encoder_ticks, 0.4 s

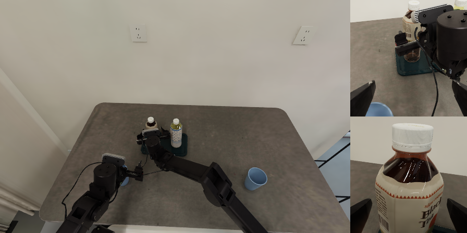R joints 53 149 120 20 38 5, 505 184 133, 96 24 -17, 24 -97 1, 87. L joints -17 37 36 -24 -6 -3, 268 237 217, 87 -17 -47, -19 -98 0, 88. Camera -57 40 840, 68 2 -73, 4 -100 0
2654,3740,3408,2276,2484,2107,87,1850,2473,2459,1770,1981,2017,88

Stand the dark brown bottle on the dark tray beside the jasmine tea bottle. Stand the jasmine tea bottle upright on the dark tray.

2667,3650,3282,2305,2475,2109,89,1850,2473,2459,1770,1981,2017,89
